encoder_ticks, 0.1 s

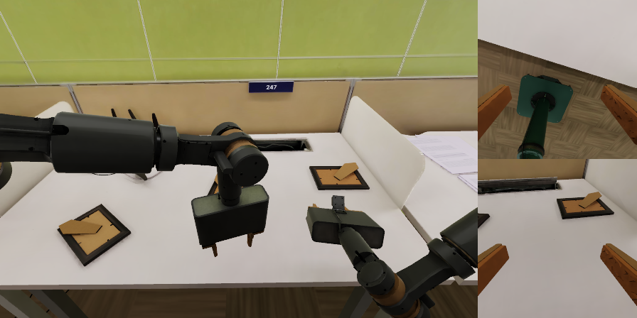R joints 13 73 134 106 5 -89 -43, 659 -250 126, 89 -14 -43, -16 -99 0, 72. L joints -50 106 28 -66 -129 72 -86, 536 14 146, 1 1 -100, 29 -96 0, 72. Base. Camera 227 -3 597, 82 0 -57, -1 -100 -1
2195,2880,3569,3257,2101,1031,1563,72,1479,3256,2365,1299,577,2872,1069,72,0,0,2048

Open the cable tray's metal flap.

2195,2880,3569,3257,2101,1031,1563,72,1479,3256,2365,1299,577,2872,1069,72,10,-1,2051
